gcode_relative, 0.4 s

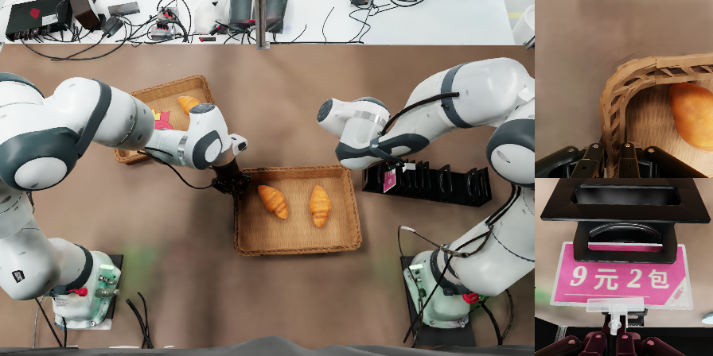R 323 -439 135, -11 -77 -63, 99 -13 -2, 8. L 249 84 42, -33 -20 -92, 6 -98 19, 13. Camera -180 -18 1075, 43 0 -90, 0 -100 0

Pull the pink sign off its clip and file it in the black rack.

T1 G91 G1 X-0.3 Y0.1 Z-20.4 A0.0 B0.0 C0.0 S0.0
T2 G91 G1 X0.0 Y0.0 Z0.0 A0.0 B0.0 C0.0 S0.0
